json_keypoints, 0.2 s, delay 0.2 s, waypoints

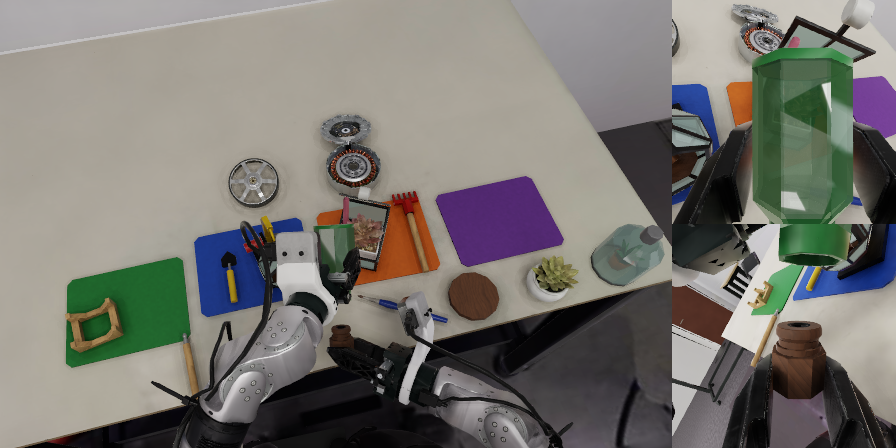R 229 21 68, 60 79 -16, 44 -49 -76, 30. L 339 3 127, 76 -48 -44, -33 -87 36, 50. Camera 68 60 712, 47 -10 -88, -20 -98 0
{"right": {"points": [157.8, -73.5, 88.0, 218.5, 32.9, 87.2, 240.2, 8.6, 49.5]}, "left": {"points": [247.7, 60.0, 178.7, 327.6, -27.5, 139.3, 351.0, 33.2, 113.8]}}

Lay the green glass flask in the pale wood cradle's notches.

{"right": {"points": [148.0, -71.0, 82.4, 215.3, 27.8, 67.8, 223.8, 17.8, 52.8]}, "left": {"points": [255.9, 58.1, 184.3, 342.0, -12.7, 137.7, 351.6, 11.2, 127.3]}}
